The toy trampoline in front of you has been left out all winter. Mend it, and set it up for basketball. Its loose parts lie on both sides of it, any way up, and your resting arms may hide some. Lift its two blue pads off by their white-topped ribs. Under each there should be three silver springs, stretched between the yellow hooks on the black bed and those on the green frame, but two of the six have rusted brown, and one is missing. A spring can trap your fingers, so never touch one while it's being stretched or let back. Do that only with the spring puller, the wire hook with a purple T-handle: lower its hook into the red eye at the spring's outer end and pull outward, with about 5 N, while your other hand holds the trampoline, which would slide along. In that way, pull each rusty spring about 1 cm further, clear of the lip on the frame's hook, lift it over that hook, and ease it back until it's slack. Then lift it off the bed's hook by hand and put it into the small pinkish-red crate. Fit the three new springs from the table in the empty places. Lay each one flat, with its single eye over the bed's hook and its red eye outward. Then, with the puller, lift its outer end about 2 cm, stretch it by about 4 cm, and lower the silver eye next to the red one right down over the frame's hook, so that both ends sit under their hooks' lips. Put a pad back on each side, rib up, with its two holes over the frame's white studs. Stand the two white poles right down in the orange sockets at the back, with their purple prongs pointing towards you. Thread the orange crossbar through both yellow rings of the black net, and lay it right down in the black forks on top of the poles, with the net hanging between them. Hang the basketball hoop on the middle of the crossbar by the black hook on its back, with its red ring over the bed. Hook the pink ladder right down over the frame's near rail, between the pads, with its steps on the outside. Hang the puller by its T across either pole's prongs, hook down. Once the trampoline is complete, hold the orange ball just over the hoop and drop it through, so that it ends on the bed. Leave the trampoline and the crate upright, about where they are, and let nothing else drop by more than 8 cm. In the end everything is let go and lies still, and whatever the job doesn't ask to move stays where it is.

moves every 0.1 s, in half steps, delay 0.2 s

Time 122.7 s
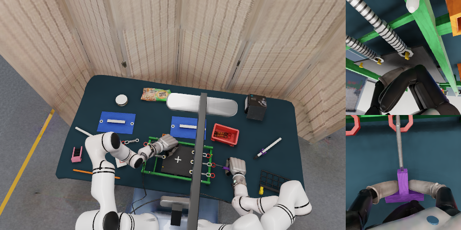C563 R582789320480598503521501598012e617696270 L506786340537579451566514573001e446677316

R492450502
R492468502
R492488502
R489498499
R488498500
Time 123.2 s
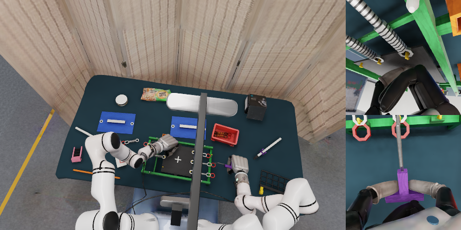C563 R582782320480598504522501598012e618692270 L506786340537579451566514573001e446677316

R490498501
R490498501
R491498500
R494500499
hold
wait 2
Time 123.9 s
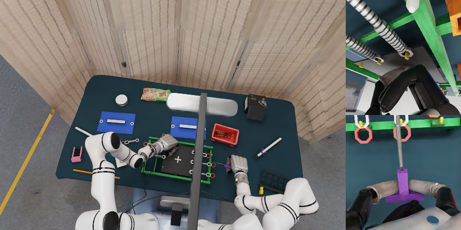C563 R581782320479598504521501598012e617692272 L506786340537579451566514573001e446677316

hold
R493500521498500495492
R487498539498500487492
R483494546500500488492
R488498534499500490492
R493498521499502493492
R493502517498502495492
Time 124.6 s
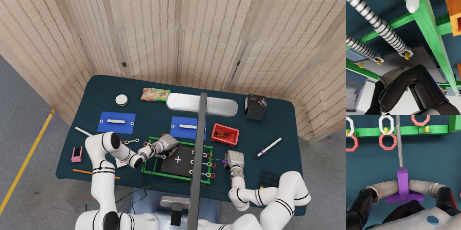C563 R579782328488599502520501598012e613693278 L506786340537579451566514573001e446677316

R497506514
R494506515500500496492
R493508512
R493506512500500496492
R498506512
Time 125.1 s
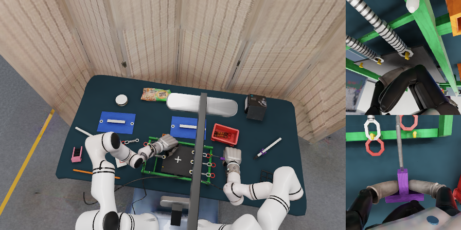C563 R577783331491600501520500598012e609694282 L506786340537579451566514573001e446677316

R494504510499500497492
R497502505
hold
hold
hold
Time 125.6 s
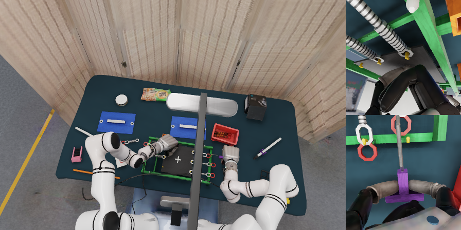C563 R577784333494600501520500598012e607695284 L506786340537579451566514573001e446677316

R499504502
R497508501
R496514500498500495492
R498518499498500492492
R501518498499500490492
R504518498499500490492
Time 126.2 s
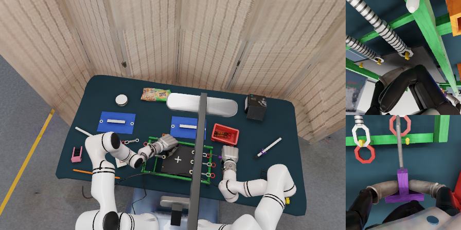C563 R576787334498600500521500598012e605697285 L506786340537579451566514573001e446677316

R506508497499500490492
R511496497497500489492
R513488498498500487492
R508484498498500487492
R507478499499500486492
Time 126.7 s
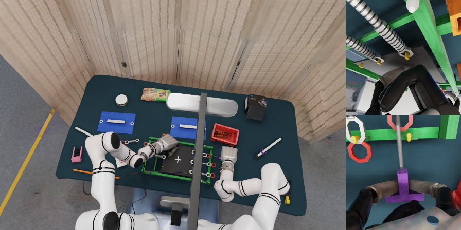C563 R578787333507600499520500598012e601699287 L506786340537579451566514573001e446677316

R503474499497500485492
R507472499497502485492
R509474500499502486492
R515476502498502487492
R516480500499502490492
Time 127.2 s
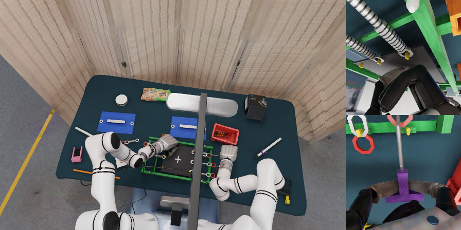C563 R580781333521598496520500598012e598697290 L506786340537579451566514573001e446677316

R527488501
R532498500500500500492
R526500499
R523500499
R522502498502502501492
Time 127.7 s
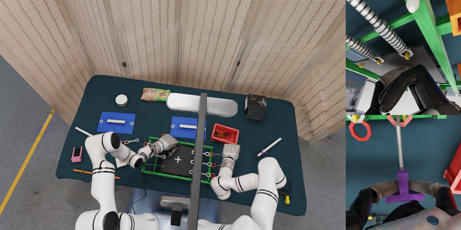C563 R583779333522597496520500598012e599695291 L506786340537579451566514573001e446677316

R527502497
R522500498
R521500500500502500492
R523502499
R527502497500502500492
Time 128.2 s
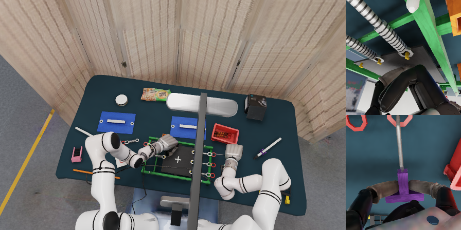C563 R586780333520598497520499598012e602693289 L506786340537579451566514573001e446677316

R522500498
R517498498
R513498498
R513498498
R513498498
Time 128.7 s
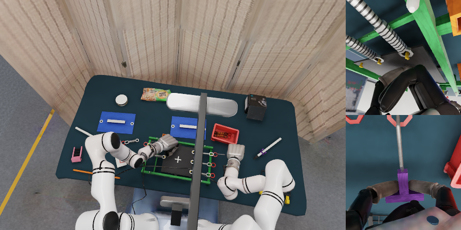C563 R588780333519598497520500598012e604692288 L506786340537579451566514573001e446677316

R508500498
R508500498
R505500498
hold
hold
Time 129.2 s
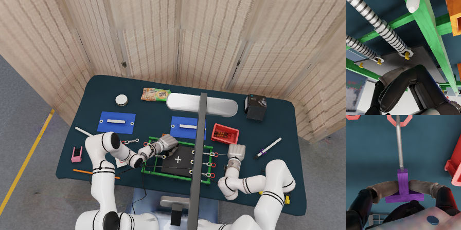C563 R589780333520598496520499598012e604692287 L506786340537579451566514573001e446677316

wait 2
R500508500500500504492
R500516500502500508492
R500520500501498510492
R498520499500498509492
R497516501501498507492
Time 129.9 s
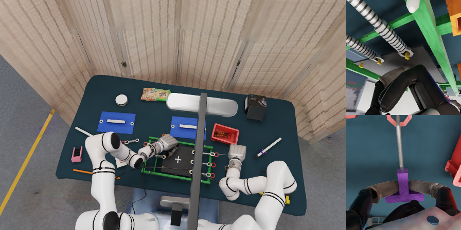C563 R590782333515599497521499598012e605693286 L506786340537579451566514573001e446677316

R497510501
R498510499500500504492
R496514500501500507492
R497516498501498507492
R495510497
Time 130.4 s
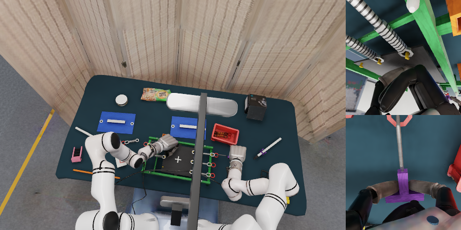C563 R590785333511599498521499598012e607694284 L506786340537579451566514573001e446677316

R497506498
R496502500
R496502500
R496502500
R497502498
R497502498
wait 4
R495502502501500503492
R489504503502500505492
R486508504501500510492
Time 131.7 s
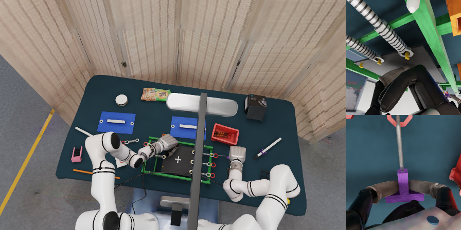C563 R589787333508600498520500598012e608694283 L506786340537579451566514573001e446677316

R486510504502500513492
R486516504504500521492
R484522505506500531492
R482522504506498531492
R483520502505496528492
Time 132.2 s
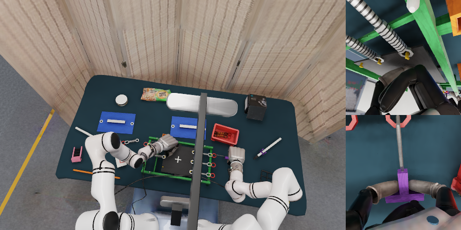C563 R586790334492600502522500598012e611695279 L506786340537579451566514573001e446677316

R486502501502496517492
R492486502
R491470504
R490460506
R492452507
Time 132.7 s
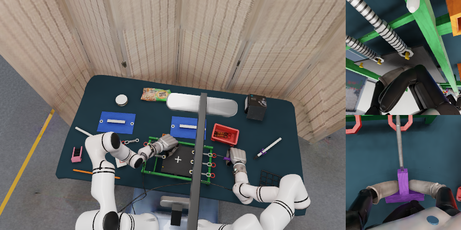C563 R584791333479598503521502598012e615693274 L506786340537579451566514573001e446677316

R493446508
R494466506
R494486506
R491496504
R491496504
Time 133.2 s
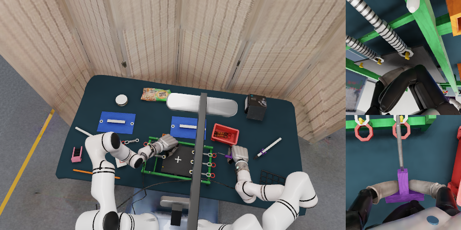C563 R584782334479598503521501598012e617687275 L506786340537579451566514573001e446677316

R491496504
R491496504
R494496503
R496498502
hold
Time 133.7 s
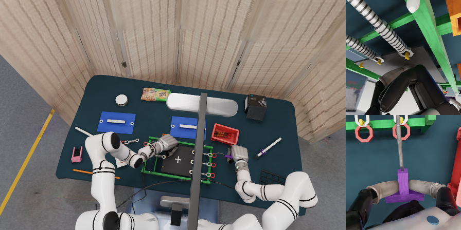C563 R584782334479598503521501598012e616687275 L506786340537579451566514573001e446677316

hold
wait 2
R490496501501492498492 L502496501
R481492501504482498492 L506490506
R469488498505472496492 L509474508
R464488495506466494492 L511460509
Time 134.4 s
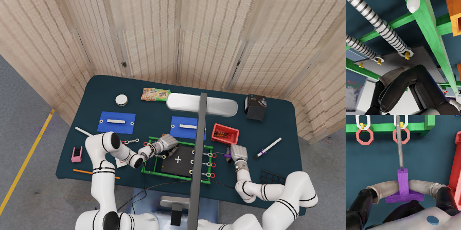C563 R581781335480598504514499599012e617686275 L506785340536579451566515573001e447675316

R458486497506462494492 L509454508
R458486497506462494492 L506456506
R457486499506462494492 L487466502506506501522
R455488498506462494492 L469474498512512502522
R455490498506462494492 L446478495518518505515
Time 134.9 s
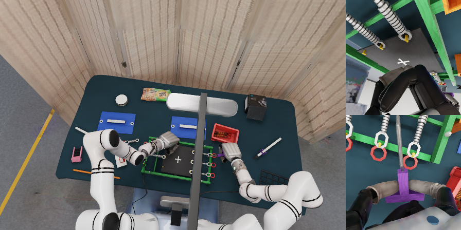C563 R571777335483598503482494598012e617682275 L507777340535580451568514572004e445668315

R455492498506464494492 L434476495521520507505
R471494498503476495492 L453482498514512503500
R471496498503478495492 L453484498514512503500
R466496499505474496492 L440482496519518506500
R467496497505476496492 L441484499516514504500
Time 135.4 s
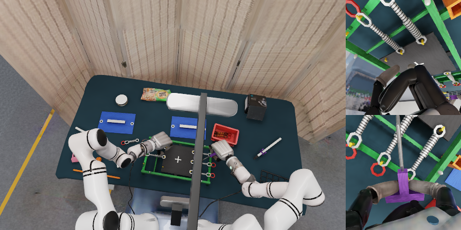C563 R561774335487599504456491589012e617679276 L494772338524588459578508563016e436664313

R467498497503476495492 L443486500516514504500
R462498499503474495492 L435486498519516506500
R463496500503474495492 L435488498518514505500
R464498498502476497492 L435492498518512505500
R462498499505474496492 L431494500520514505500
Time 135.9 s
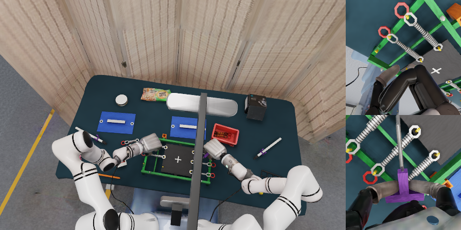C563 R552773334489599504437490577012e614678279 L478770337514594470586504552016e426662309

R462500499505474496492 L429494499519512504500
R460500498502474497492 L429496499519512506500
R460502498503474495492 L428500498521512507500
R460502498505474496492 L429502496521510507500
R458504497502472497492 L428504494521510507500
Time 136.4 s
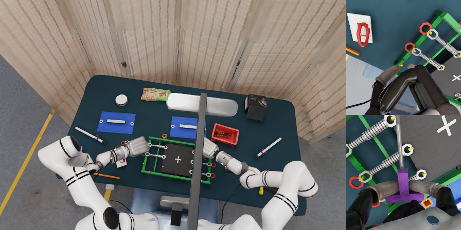C563 R541773335492600505420491559012e610677284 L459770336504599488592501540016e416665303

R458506497504470493492 L429506492522510506500
R463506497504472493492 L439508491518508505500
R456508493503470495492 L447510488516508504500
R449508497506464494492 L449508492518508505500
R440508496505458496492 L467506493510504503500
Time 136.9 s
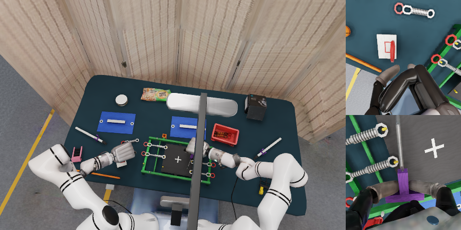C563 R531774335495600505407493537012e600676292 L443772334498600506595500532016e408670299

R443510495506458494492 L490500497
R444512494506458494492 L502496501
R443512491503458495492
R447512493504458493492
R450512490503462495492
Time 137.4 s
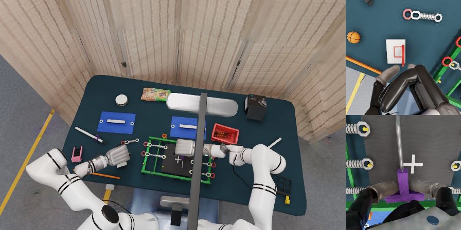C563 R518776335497600507400497506012e586676300 L440772333497600508595500531016e406672297

R468510491501476498492
R480518491501482498492
R482524495501486498492
R482522492501486498492
R491514492498492499492
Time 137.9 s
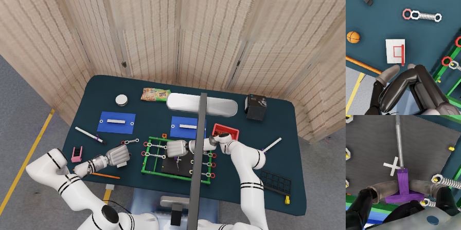C563 R509779334498600509401500484012e573681303 L440772333497600508595500531016e406672297

R497512494
R498514495
R499518493
R500518496
R500514496
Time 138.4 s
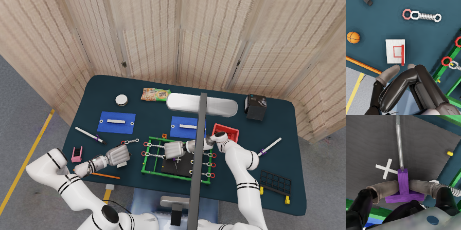C563 R508782334498600508402500482012e570686303 L440772333497600508595500531016e406672297

R501512494
R501512494
R501510494
R500506496
R500502496
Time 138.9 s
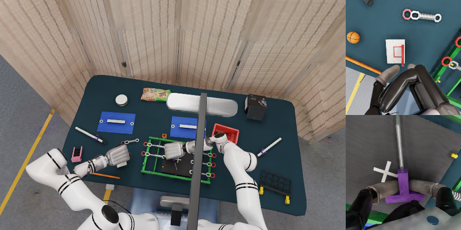C563 R508784334498600508402500482012e570688303 L440772333497600509595500531016e406672297

R500502496
R500502496
hold
hold
hold
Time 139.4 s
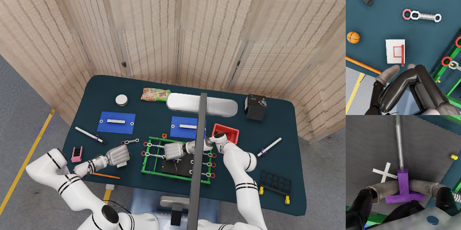C563 R508785334498600508402500481012e569688303 L440772334497600509595500531016e406674297

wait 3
R501500498500498500514 L501510503
R501498498500498500509 L502520505
R501496498500500500518 L502532505
R500492500500500500514 L499536506
R500480504503500499509 L498534503
R500472504 L501530503
R500462504 L501522503
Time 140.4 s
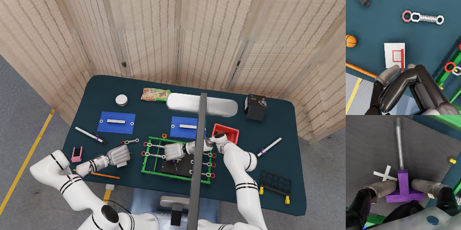C563 R508783333498600508402500480022e570686303 L439778335497600509595500530016e406678298

R502456505 L502514501
R499460506 L500508500498500499491
R499468506 L501504498498500499491
R504478505501508503474 L501502498500500500486
R509484508500514504474 L502502497499500502489
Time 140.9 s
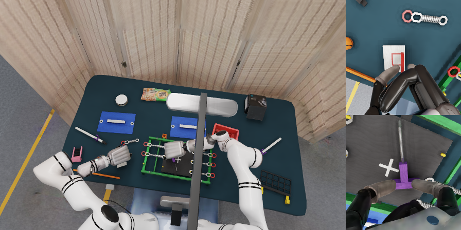C563 R508775332499600508402500480023e572678303 L439781336498600508595500531014e407682298

R518490513497524505500 L502502497
R523492516498532508500
R526496515497538510500
R527498513495540509500
R526498515494540510500
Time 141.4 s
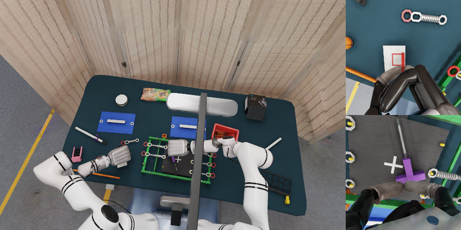C563 R512772334494600507400494502000e581675301 L440781336497600508595500531005e407681298

R526498515494538510500
R524500514491538511500 L498484499
R521500512491538511500 L498466499
R521502512491538511500e556536465 L502454504
R520504509489540512500e553540463 L504452505
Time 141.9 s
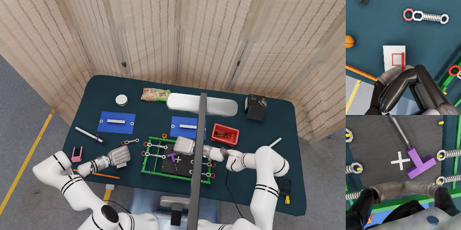C563 R518773337487599506407486534000e594679296 L439779335496600507595501531005e407679298

R518506508489540512500 L516464525505504498499
R513506505488538514500 L530476545507508499499
R510506506489534512500 L540484559508508498499
R509504508491530508500 L544486564508508498499
R506502506491526508500 L542486560509508500499
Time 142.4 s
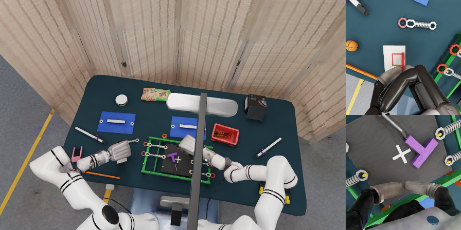C563 R523774339480598503426483565000e603687290 L444771344497599511596500527005e410673301

R506502506491524508500 L542490560507508499499
R508504507492524507500 L542494563505506498499
R508504507492524507500 L542494563507504499499
R507504504492524507500 L544500564505500498500
R505504503493524505500 L544504564502498497500
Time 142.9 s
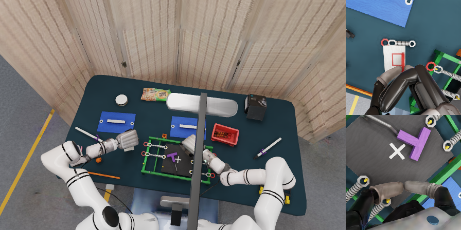C563 R525775340474597500443484581000e602690290 L453770359496599515597500524005e417675306

R504504505493524505500 L545506562501496498500
R504504505492524507500 L546506561499494497500
R503502506492526507500 L551506561497492498500
R503500506491524504500 L549506560498490499500
R502500505491524504500 L553504557497490498500
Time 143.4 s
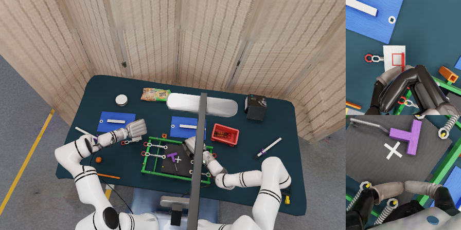C563 R526777341470595499461488591000e600692291 L461773373496599513596500529005e425679310

R503500506491526504500 L554506556495488497500
R502502504491524504500 L549504551497490498500
R502500504490528506500 L544506541497492498500
R504502505488532505500 L537508537497494498500
R502502504486534504500 L525504521
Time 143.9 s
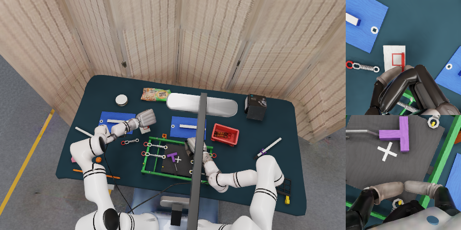C563 R527777341466594498485497599000e594695294 L472775387496600508592501540005e434683314

R502500504484536505500 L513502505
R502504504486532504500 L505502498
R504510505489530503500 L504498500
R503518502492520502500 L504498500
R501522503495512502500 L504498500
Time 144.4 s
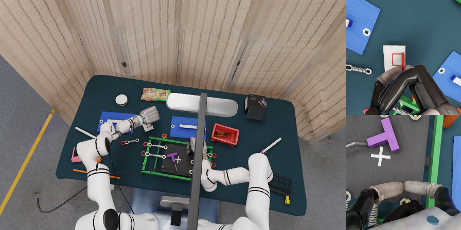C563 R528779342462592496513509599000e588698296 L474776389496600507591501541005e437685314

R502520497498506499500 L504498500
R501514489 L503498499
R504510489
R504506493
R503506495
